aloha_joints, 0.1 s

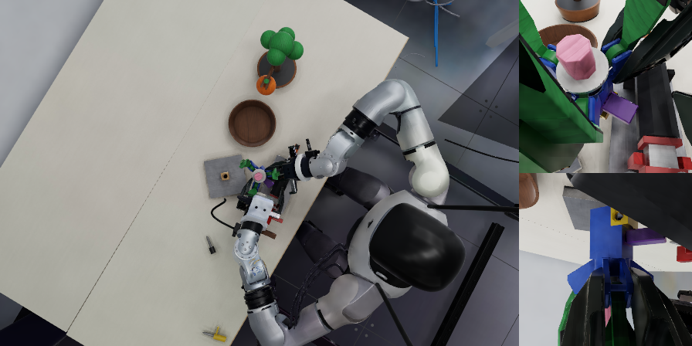R joints -92 -53 89 -28 -75 -20 42, 288 20 112, 59 50 -64, -71 69 -11, 16. L joints -45 69 -45 -12 -55 14 -37, 277 54 108, 21 -87 -44, -97 -24 0, 71. Camera 293 65 1083, 2 -3 -100, -83 -56 0
[-0.778, 1.211, -0.782, -0.209, -0.967, 0.239, -0.650, 0.87, -1.611, -0.917, 1.555, -0.495, -1.317, -0.354, 0.737, 0.20]

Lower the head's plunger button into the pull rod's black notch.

[-0.788, 1.156, -0.798, -0.254, -0.960, 0.215, -0.675, 0.86, -1.612, -0.890, 1.517, -0.506, -1.331, -0.313, 0.691, 0.02]
